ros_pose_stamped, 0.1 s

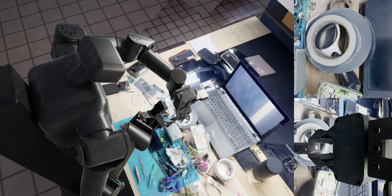R 343 -68 154, 79 0 -62, 1 -100 1, 39. L 416 -67 126, 0 1 -100, 0 -100 -1, 20. Camera 33 -476 1231, 21 46 -87, 91 -41 0
right_pose: {position: {x: 0.3430, y: -0.0685, z: 0.1539}, orientation: {x: 0.899, y: 0.003, z: 0.438, w: 0.001}}
right_gripper: {position: 0.0386}
left_pose: {position: {x: 0.4161, y: -0.0673, z: 0.1262}, orientation: {x: -1.000, y: -0.001, z: 0.001, w: 0.004}}
left_gripper: {position: 0.0203}

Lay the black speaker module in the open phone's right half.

right_pose: {position: {x: 0.3494, y: -0.0680, z: 0.1493}, orientation: {x: 0.899, y: 0.004, z: 0.439, w: 0.001}}
right_gripper: {position: 0.0377}
left_pose: {position: {x: 0.4163, y: -0.0672, z: 0.1261}, orientation: {x: -1.000, y: -0.002, z: 0.001, w: 0.004}}
left_gripper: {position: 0.0094}
